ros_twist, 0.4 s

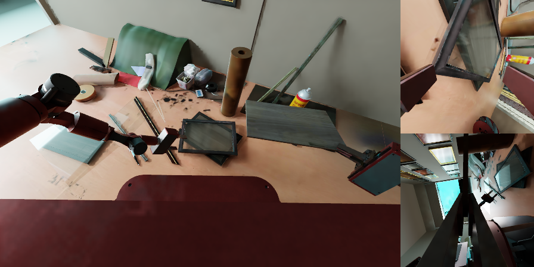R 350 -450 458, 68 72 -10, -17 3 -98, 5. L 578 112 101, 35 -65 -67, 33 -59 74, 92. Base. Camera 95 0 908, 56 -1 -83, 1 -100 1

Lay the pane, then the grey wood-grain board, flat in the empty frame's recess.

right_twist: {linear: {x: 0.000, y: 0.000, z: 0.000}, angular: {x: 0.00, y: 0.00, z: 0.00}}
right_gripper: {position: 0.000}
left_twist: {linear: {x: -0.023, y: 0.040, z: 0.034}, angular: {x: 0.00, y: 0.00, z: 0.00}}
left_gripper: {position: 0.092}
cmd_vel: {linear: {x: 0.000, y: 0.000}, angular: {z: 0.000}}
